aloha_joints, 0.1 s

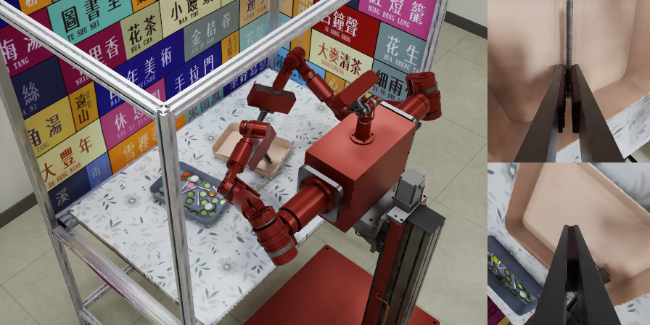R joints 156 -94 -97 -62 22 109 56, 528 -155 115, 23 31 -92, -58 -72 -39, 0. L joints -139 -115 159 -51 -46 65 -71, 435 -109 29, 4 -47 -88, 9 -88 47, 4. Camera -656 1207 1759, 47 -51 -71, -74 -68 0
[-2.420, -1.999, 2.775, -0.893, -0.807, 1.141, -1.246, 0.04, 2.717, -1.640, -1.694, -1.077, 0.387, 1.910, 0.984, 0.00]

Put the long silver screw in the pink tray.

[-2.420, -1.999, 2.780, -0.886, -0.815, 1.135, -1.239, 0.00, 2.712, -1.640, -1.678, -1.085, 0.375, 1.920, 0.974, 0.00]
